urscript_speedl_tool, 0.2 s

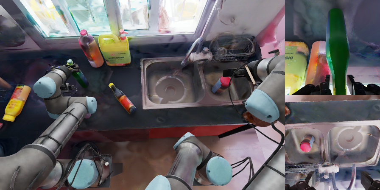R 376 575 342, -3 89 46, -100 -3 -1, 87. L -419 751 512, -6 62 78, -100 0 -7, 37. Camera 987, -2 92 40, 100 2 0

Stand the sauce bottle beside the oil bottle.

speedl(in_tool([0.000, 0.000, 0.000, 0.00, 0.00, 0.00]), a=5) # right
rq_move(1) # right
speedl(in_tool([-0.164, 0.050, 0.117, 0.12, -0.04, 0.11]), a=5) # left
rq_move(254) # left
